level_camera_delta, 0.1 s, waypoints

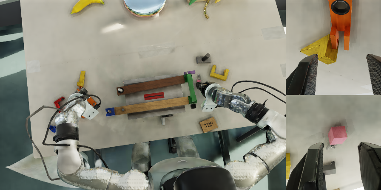R 247 800 176, -20 85 48, -98 -22 -2, 28. L -256 780 127, -22 86 46, -77 14 -63, 40. Camera 833, 0 99 16, 100 0 0

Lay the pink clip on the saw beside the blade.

R500508504500500499501 L501500500500500500501
